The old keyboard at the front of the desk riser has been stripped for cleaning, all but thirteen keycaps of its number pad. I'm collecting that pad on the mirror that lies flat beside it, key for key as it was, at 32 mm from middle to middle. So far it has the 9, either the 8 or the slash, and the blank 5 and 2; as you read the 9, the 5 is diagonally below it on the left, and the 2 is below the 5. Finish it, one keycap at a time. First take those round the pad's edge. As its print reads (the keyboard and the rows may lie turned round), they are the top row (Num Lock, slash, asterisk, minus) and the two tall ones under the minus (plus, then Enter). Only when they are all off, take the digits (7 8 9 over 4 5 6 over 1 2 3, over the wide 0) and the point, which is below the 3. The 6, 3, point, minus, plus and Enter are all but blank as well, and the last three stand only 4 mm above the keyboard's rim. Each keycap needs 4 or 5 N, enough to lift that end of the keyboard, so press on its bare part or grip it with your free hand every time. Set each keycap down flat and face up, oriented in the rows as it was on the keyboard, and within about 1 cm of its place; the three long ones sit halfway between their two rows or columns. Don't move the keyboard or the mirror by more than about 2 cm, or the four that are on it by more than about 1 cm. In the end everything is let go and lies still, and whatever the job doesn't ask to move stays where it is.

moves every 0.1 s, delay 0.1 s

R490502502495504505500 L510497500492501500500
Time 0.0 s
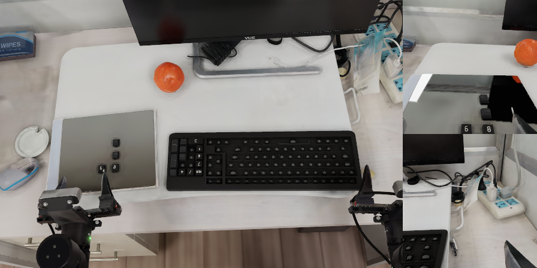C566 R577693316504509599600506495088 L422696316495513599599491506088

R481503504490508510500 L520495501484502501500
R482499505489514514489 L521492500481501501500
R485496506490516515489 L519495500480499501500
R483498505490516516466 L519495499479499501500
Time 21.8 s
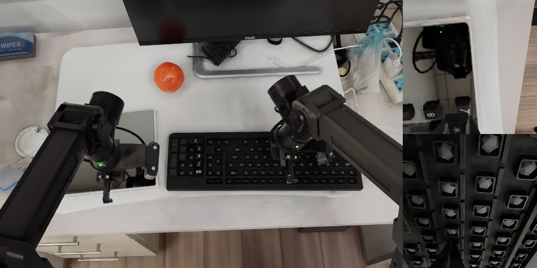C566 R523716331475597500498500400000 L434707318500600495504495400017

R497508498 L471513498
R496508499 L477517499502500500490
R496508498 L488518500
R497508498 L496516501
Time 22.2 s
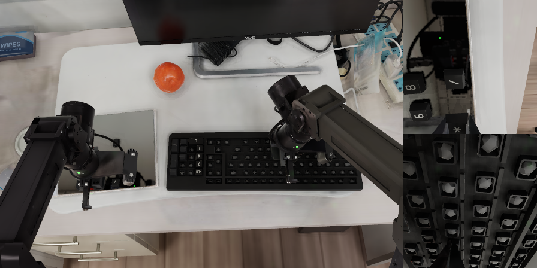C566 R523716331475597500498500400000 L424713316499600497506497400017

R497508499 L500512502
R496508499 L501509501
R496508498 L501507501
R497508498 L500507500
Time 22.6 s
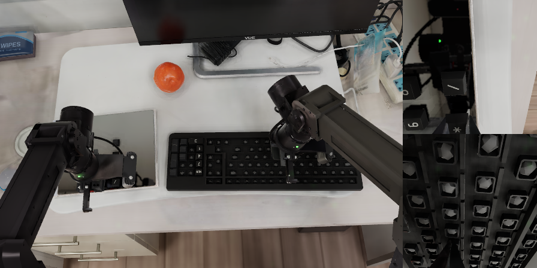C566 R523716331475597500498500400000 L424715317499600499505499400017

R496508499 L500506500499500499514
R496508499 L500504500499500499507
R497508498 L501503500
R497508498 L501503500
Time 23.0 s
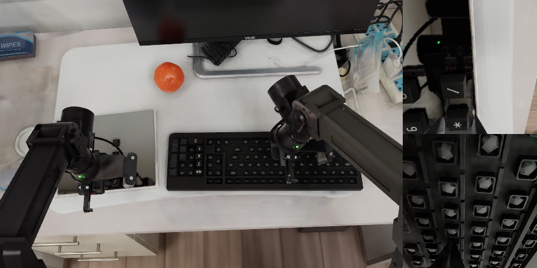C566 R523716331475597500498500400000 L424716317500600499505499400024

R497508499 L501503500
R496508498 L501502500
R497508498
R497508498 L500493500
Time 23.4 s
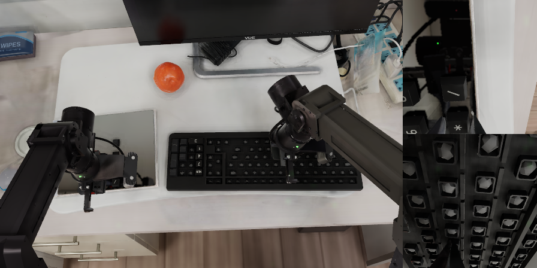C566 R523716331475597500498500400000 L425716317500600498505498400024

R496508498 L500485500500498500500
R496508498 L504484500500490501500
R497508498 L508487499500482501500
R497508499 L514489500499477501500
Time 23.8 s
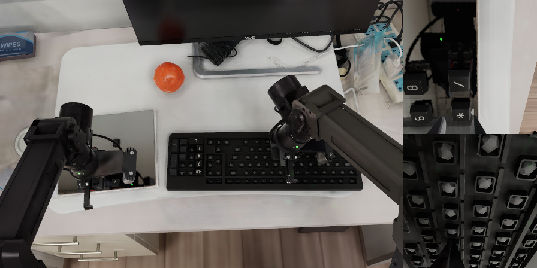C566 R523716331475597500498500400000 L426712317500600498515498401024

R496508498 L518489501499476502500
R496508498 L524491501499476502500
R496508498 L527493501499475502500
R497508498 L531493503499475502500
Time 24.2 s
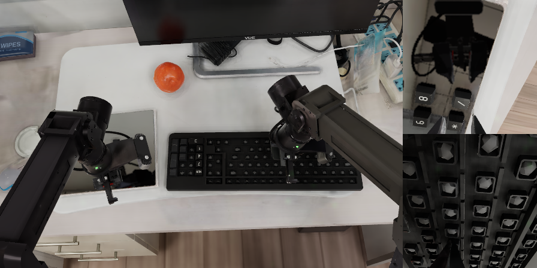C566 R523716331475597500498500400000 L436709318500600497541498409024

R497508498 L534493503499475502500
R496508498 L521496502500482502500
R496508498 L520497502500483502500
R497508499 L527496503500481503500
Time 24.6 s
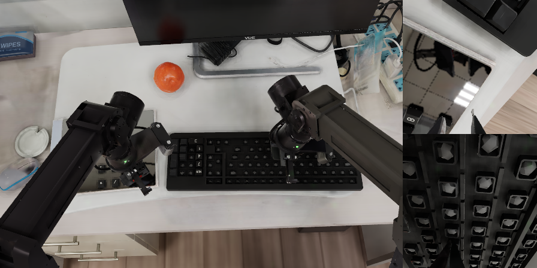C566 R523716331475597500498500400000 L446707319499600496562498421024

R496508498 L524496502500485502500
R496508498 L523497502500483502500
R496508498 L528496504499480502500
R497508499 L524497503500484502500
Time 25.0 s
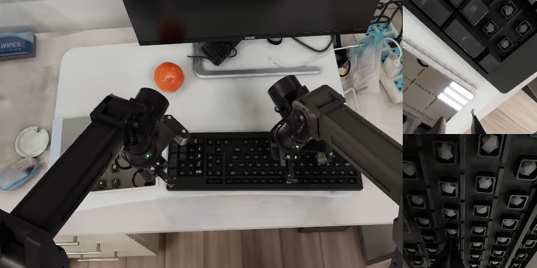C566 R523716331475597500498500400000 L458706320498600495576499435024

R497508498 L524498502500483502500
R496508498 L529498503499479502500
R496508499 L521499502500485501500
R497508499 L518499501500484501500
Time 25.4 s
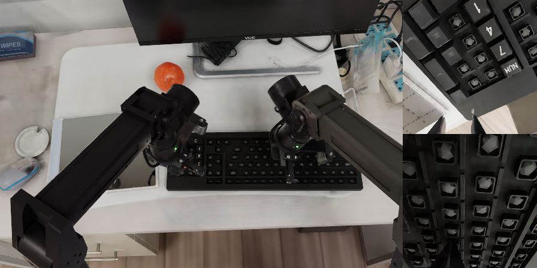C566 R523716331475597500498500400000 L469706321498600494587499451024

R497508498 L521498503500482501500
R496508498 L519499502500485501500
R496508498 L514500500499485501500
R497508498 L513499501500484501500
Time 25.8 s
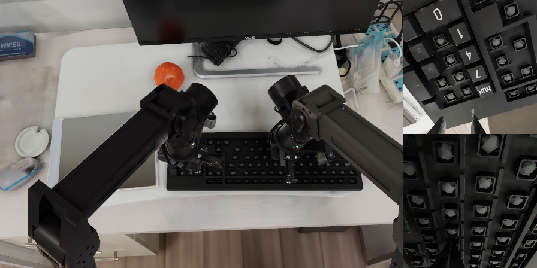C566 R523716331475597500498500400000 L475706322498600493595500468024

R496508498 L513500501500485501500
R496508499 L511501501500483501500
R497508498 L508502501499481501500
R497508498 L505501500499484501500
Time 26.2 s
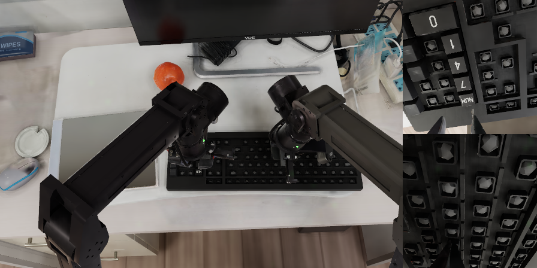C566 R523716331475597500498500400000 L480707322499600492599500488024

R496508499 L502502500500491501500
R496508498 L500504500501495501500
R496508498 L500507500501497501500
R497508498 L500506500
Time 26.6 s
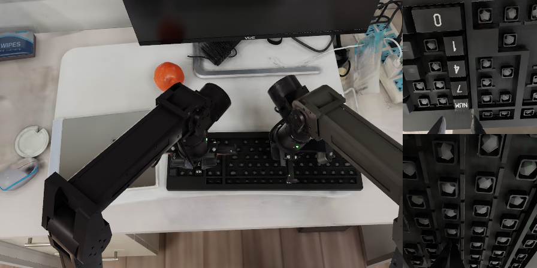C566 R523716331475597500498500400000 L481709322499600491600501497024

R496508499 L500502501
R496508499
R496508498
R497508498
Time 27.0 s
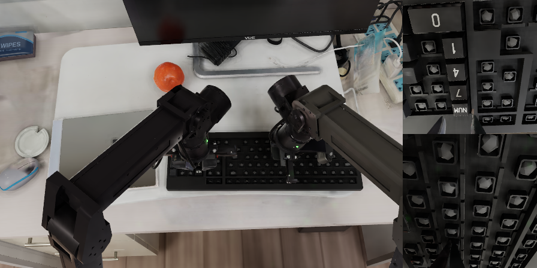C566 R523716331475597500498500400000 L481710322499600491600501497024

R496508499
R496508499
R497508498
R497508498
R496508498
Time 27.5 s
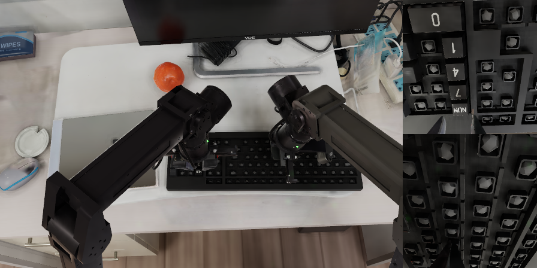C566 R523716331475597500498500400000 L481710322499600492600501497024

R496508498
R496508498
R497508499
R497508498
R496508498 L501504499
R496508499 L501508498
R496508498 L501511498
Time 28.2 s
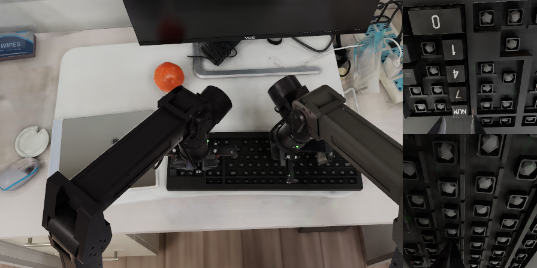C566 R523716331475597500498500400000 L481711322499600492600501497024

R497508498 L500511499
R497508498 L500509500
R496508498 L500507500
R496508499 L499505499
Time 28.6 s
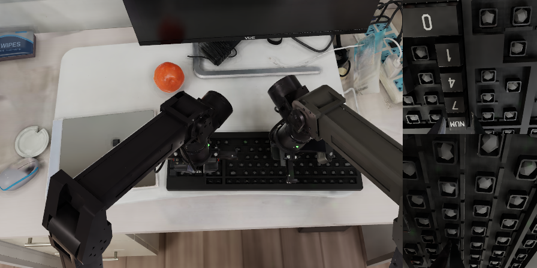C566 R523716331475597500498500400000 L481714322499600493600501497024

R497508498 L499504499
R497508498 L499503499499499500477
R496508499 L499502500499499500477
R496508499 L500502499499499500485
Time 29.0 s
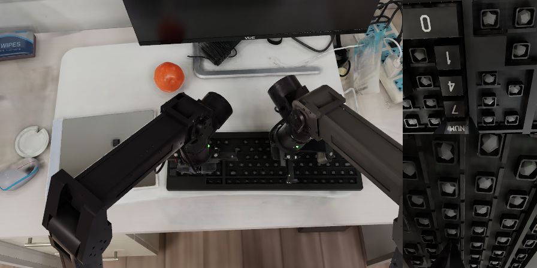C566 R523716331475597500498500400000 L481715321499600493600501498016

R497508498 L500502499499500500485
R496508498 L500502499499500500485
R496508498 L499498499
R496508498 L500495500
R497508498 L500490500
R496508499 L500486501
R496508498 L500480501
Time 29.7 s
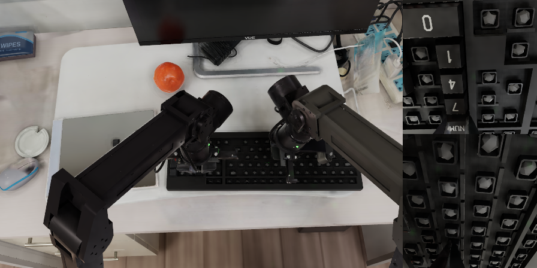C566 R523716331475597500498500400000 L481712322499600492600501498016

R497508498 L499478500
R497508498 L499484499
R496508499 L499493498
R496508498 L499498498
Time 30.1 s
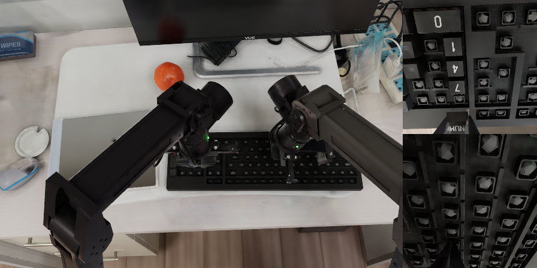C566 R523716331475597500498500400000 L481707322499600492600501498016

R497508498 L499498499
R497508499 L499498499
R496508498 L500498499
R496508498 L500498499
R497508499
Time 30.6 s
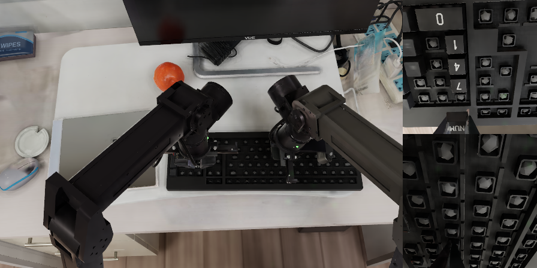C566 R523716331475597500498500400000 L481707322498600491600501498016

R496508498
R496508498
R497508498
R496508498
R496508499
R497508499 L485498498501499500490
R496508498 L471496496502498500490
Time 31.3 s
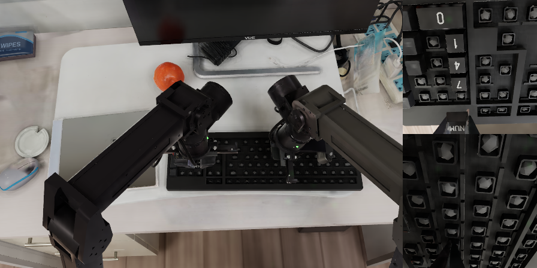C566 R523716331475597500498500400000 L480707321499600492600501498016

R497508498 L474496499
R497508498 L474500500502499501490
R496508499 L468504498
R496508498 L462503498502499501490
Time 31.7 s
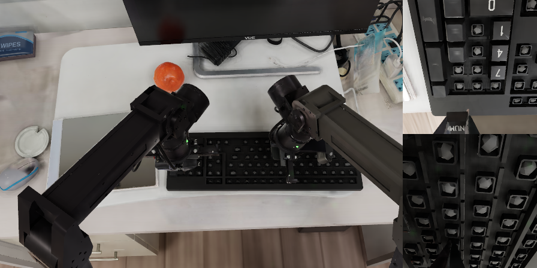C566 R523716331475597500498500400000 L468705320499600493600501501016

R497508498 L462504499
R497508498 L463506498502500500490
R496508498 L464507498
R496508499 L464509498502500500490
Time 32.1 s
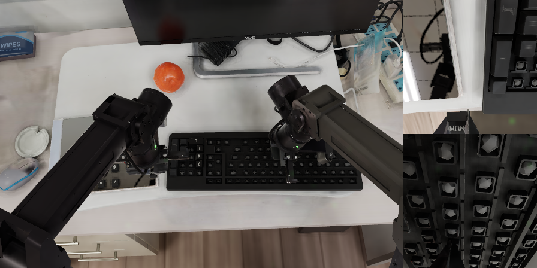C566 R523716331475597500498500400000 L453706318500600495600500503016

R497508498 L465512498502500500490
R496508498 L472510499
R496508498 L482513501502501501490
R497508499 L488517501502500501490
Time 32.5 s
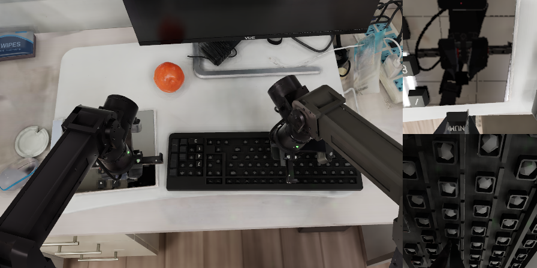C566 R523716331475597500498500400000 L443710317500600496600500505016

R497508498 L493517501
R496508498 L496514502
R496508498 L498510503
R496508498 L499508502
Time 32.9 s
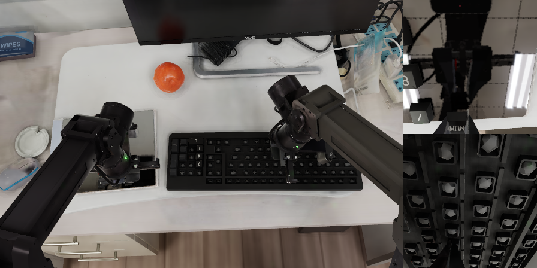C566 R523716331475597500498500400000 L441715317500600498600500505016

R496508498 L499507501
R496508498 L499507501
R497508499 L499505501500500500514
R496508498 L498504501500500500508
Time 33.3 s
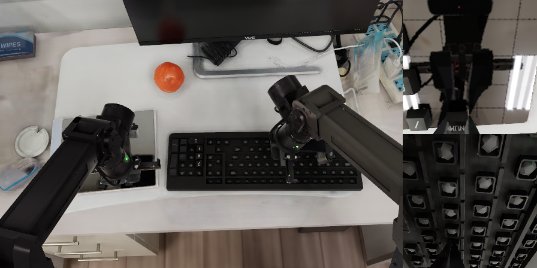C566 R523716331475597500498500400000 L441716318500600498600500505018

R496508498 L499504500500500500505
R497508498 L499503500
R497508498 L499502500
R496508499
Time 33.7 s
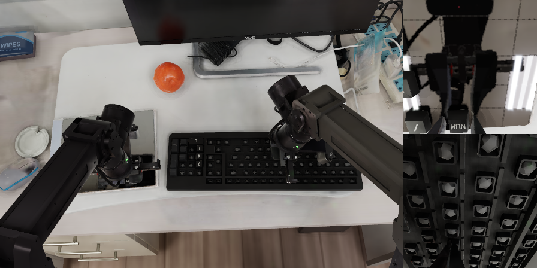C566 R523716331475597500498500400000 L441716317500600498600500505024

R497508499 L500493500
R497508498 L500485500
R496508498 L516476503498502500500
R496508498 L532472504497503500500
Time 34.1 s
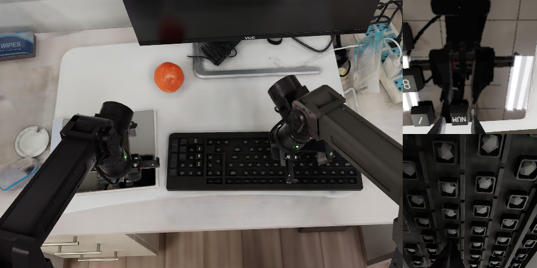C566 R523716331475597500498500400000 L443711319500600499600500504024

R497508498 L539481504496502501500
R497508499 L535490502496500501500
R496508498 L530495502496500501500
R497508498 L521496501
